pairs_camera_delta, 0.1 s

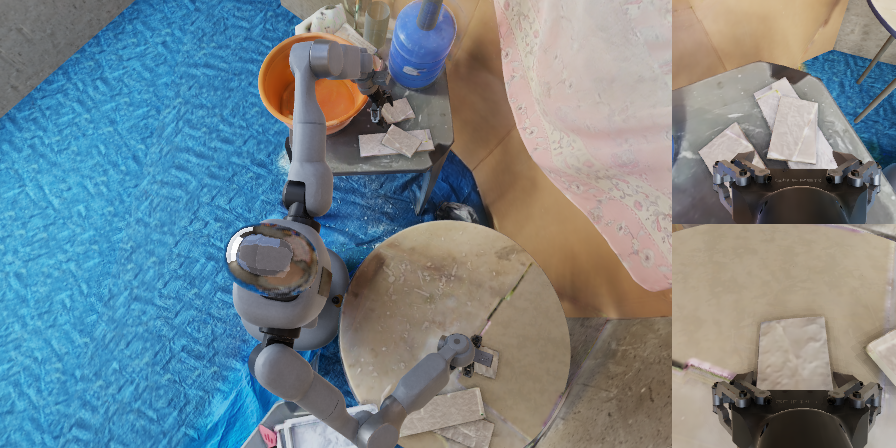R 513 489 1403, 47 37 80, -35 91 -22, 102. L 209 -424 1524, 46 39 80, -38 90 -22, 102. Camera 1532, 0 -24 -97

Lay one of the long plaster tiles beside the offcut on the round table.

R: position x=+0 y=-2 z=-7 | L: position x=+0 y=+0 z=+0 rotation rx=+0.0 ry=+0.0 rz=-0.1
